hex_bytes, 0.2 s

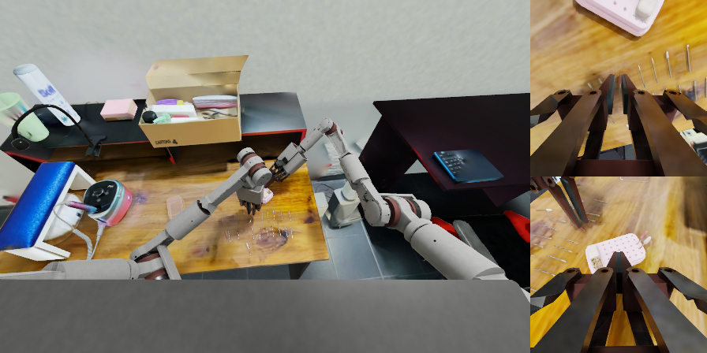R 10 722 470, -63 71 -31, -44 -1 90, 0. L -44 730 358, 0 100 2, 95 1 -31, 10. Base. Head 0 55. Camera 765, 1 82 58, 100 -1 0

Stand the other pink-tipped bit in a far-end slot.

800800800800800800FFF80881E8147D57D87F8DAA800800800800800
